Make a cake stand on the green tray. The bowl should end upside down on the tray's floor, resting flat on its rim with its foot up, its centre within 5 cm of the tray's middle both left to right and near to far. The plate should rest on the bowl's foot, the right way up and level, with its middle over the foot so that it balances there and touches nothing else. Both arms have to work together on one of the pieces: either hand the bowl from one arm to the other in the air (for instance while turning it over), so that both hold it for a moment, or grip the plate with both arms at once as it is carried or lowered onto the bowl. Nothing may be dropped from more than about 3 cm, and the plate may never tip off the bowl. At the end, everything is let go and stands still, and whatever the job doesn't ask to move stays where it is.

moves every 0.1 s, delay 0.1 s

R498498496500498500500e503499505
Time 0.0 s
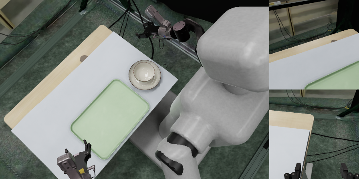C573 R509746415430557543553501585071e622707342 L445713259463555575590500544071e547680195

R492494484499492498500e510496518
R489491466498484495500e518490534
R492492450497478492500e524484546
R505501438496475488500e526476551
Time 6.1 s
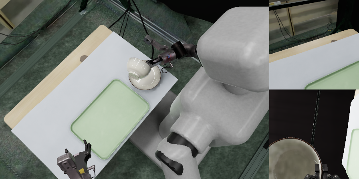C573 R503733347414485451484599498005e625704354 L445713259463555575590500544071e547680195

hold
R500498500
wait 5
L501502504501501499500e499501501
L506506515504502497500e497505503
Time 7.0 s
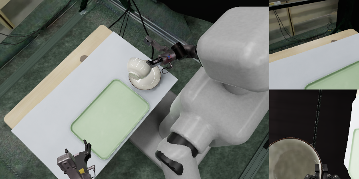C573 R503733347414484451483599498005e625704354 L445713260463555575590500544071e547681196

L511512531509505493500e493511506
L518516545513507490500e489516510
L524518557515510487500e486519513
L532516568517513485500e482521515
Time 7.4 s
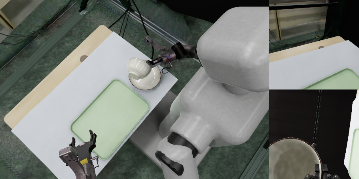C573 R503733347414484451483599498005e625704354 L452719276478546586592481534071e543686199

L538512574518515484500e480522517
L545508576517516484500e479522519
L550504574516518484500e478521520
L554500570515519484500e476519521
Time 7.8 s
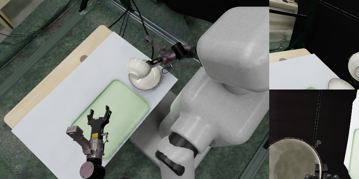C573 R503732347414484451483599498005e625704354 L473723310511522597588452501071e534695207

L554497562512519486500e476517521
L553495552510518488500e478514520
L548494542508517489500e480511518
L541496532505515492500e482508515
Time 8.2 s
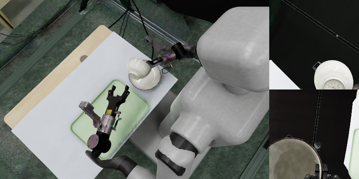C573 R503732347414484451483599498005e625704354 L492721328535506593576440475071e527700214

L531497522503511494500e486505511
L519498512502506496500e492503506
L507499505e497501502
L501500501
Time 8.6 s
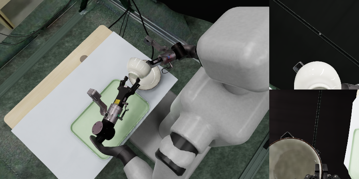C573 R503732347414484451483599498005e625704354 L501720334545501590569437466071e523702217

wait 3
L501500502
L502500503
L502499504
L503498505500501501500e491497496
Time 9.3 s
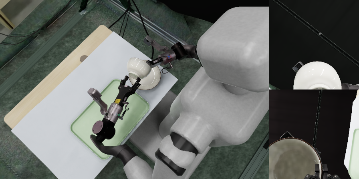C573 R503732347414484451483599498005e625704354 L501720335545501590569437466071e522702217

L502498504e489496494
L502500502
L502500503
L502499504
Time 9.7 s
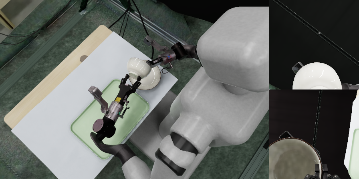C573 R503732347414484451483599498005e625704354 L502720336545501589570437465071e520701216

L502499505
L502499504e495498497
L502499504e494497497
L503501503
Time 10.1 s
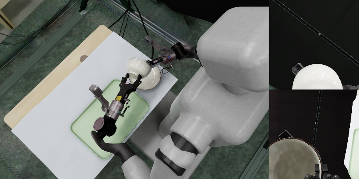C573 R503732347414484451483599498005e625704354 L502720337545501589570437466071e519701217

L503500504
L502499504
L501499503
L500500500
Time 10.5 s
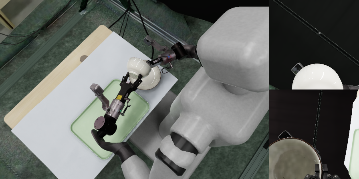C573 R503732347414484451483599498005e625704354 L503720338545501589570437465071e518701217

hold
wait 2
L499500499500500500460
L498500497500500500460
L499501497500500500460
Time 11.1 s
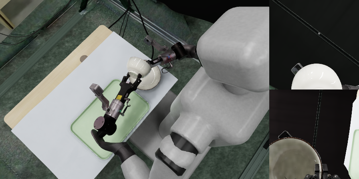C573 R503733348414485452483599498005e625704354 L502719338546501589570437465056e518701217

L499501498500500500460
L500501499499500500460
L500501499499500500460
hold
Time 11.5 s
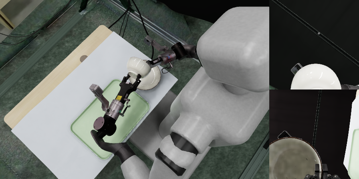C573 R503733347414485451483599498005e625704354 L502719338546501589570437465056e518701216

hold
R500499500500500500521
R500499500500500500521
R499500501500500500516
R500503502
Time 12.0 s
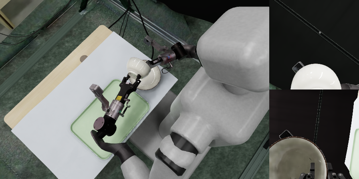C573 R503731346415483451482598498024e625704354 L502720337545502589570437466056e518701216

R500503502
R500503502
R500502502
R502502503 L499499499
R503501503 L498499498
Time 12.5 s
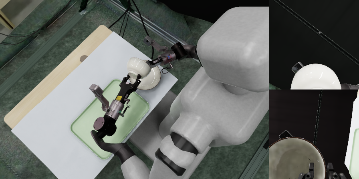C573 R503732347414484451483599498024e625704354 L502720337546502589570437465056e518701216

R505502503 L498500497
R505501503 L498500496
R505502503 L498500496
R505502503 L498500497
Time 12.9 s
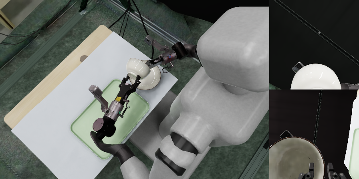C573 R504732348414484451483598498024e625704355 L502720336546502589570437466056e518700215

R505502503 L498500497e493495494
R505502503 L498500496e492494493
R505502503 L500502496
R506502503 L499501497
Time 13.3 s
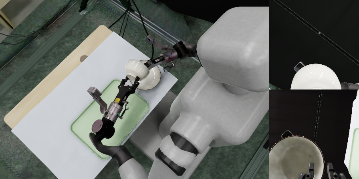C573 R506733349414484451483598498024e626703355 L501720334546502589570437466056e516699213

R505502503 L499500497
R503502501
R502501500
hold
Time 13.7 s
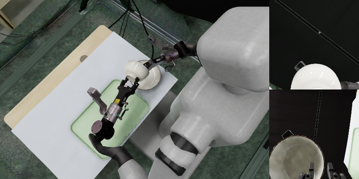C573 R507733349414484451483599498024e627703356 L500720334546502589570437466056e516699213

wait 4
R501504501504499498500e502498505
R505517503513495492500e505492517
R511533510525491485500e509484532
R519543524535489481500e512476544
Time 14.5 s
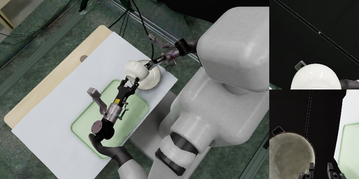C573 R510741351417504445495599515024e630699362 L500720334546502589570437466056e516699213

R528547540540490479500e514468548
R534543554541491480500e514463546
R535532560539492482500e512462539
R530520556532495486500e510467530
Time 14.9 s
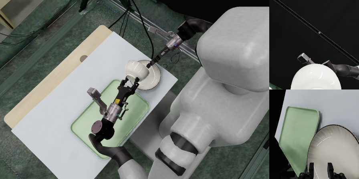C573 R523760371434559454517572568024e635688378 L500720334546502589570437466056e516699213

R519508537519497492500e506478518
R507502514507499497500e502491507
R500500502
hold
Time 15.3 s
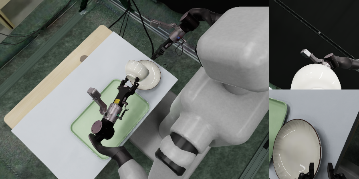C573 R528762380439570463519558579024e637681384 L500720334546502589570437466056e515698213

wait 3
L504502501499502501490e498500501
L513506504497507505490e490500503
L524512505493514510490e479498506
L530518503490519515490e469496509
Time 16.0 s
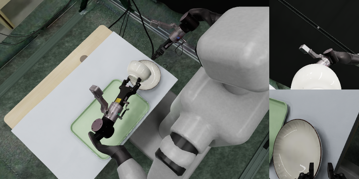C573 R528762380439570463520558579024e637681384 L506723334554510584570440462056e511698214

L529527497487523521490e461493511
L521536489483524525490e456488512
L507541479481523529490e453483512
L489544470480522533490e454477511
